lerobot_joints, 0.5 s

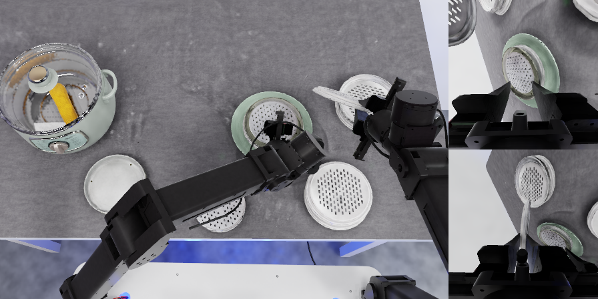R joints 2 73 51 -16 -7 111, 380 -270 179, 78 14 -61, -62 34 -71, 9. L joints -59 129 101 -32 -36 47, 361 -101 64, 71 -4 -70, -69 9 -72, 45. Camera -1 -3 884, 37 2 -93, 0 -100 -2
{"right_j1.pos": 2.0, "right_j2.pos": 73.4, "right_j3.pos": 51.1, "right_j4.pos": -16.1, "right_j5.pos": -6.7, "right_j6.pos": 111.3, "right_grip.pos": 10, "left_j1.pos": -59.5, "left_j2.pos": 128.8, "left_j3.pos": 100.7, "left_j4.pos": -31.7, "left_j5.pos": -35.9, "left_j6.pos": 46.8, "left_grip.pos": 51}

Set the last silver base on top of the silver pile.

{"right_j1.pos": 2.0, "right_j2.pos": 73.4, "right_j3.pos": 51.1, "right_j4.pos": -16.1, "right_j5.pos": -6.7, "right_j6.pos": 111.3, "right_grip.pos": 0, "left_j1.pos": -61.2, "left_j2.pos": 124.6, "left_j3.pos": 103.3, "left_j4.pos": -40.1, "left_j5.pos": -35.1, "left_j6.pos": 44.6, "left_grip.pos": 52}
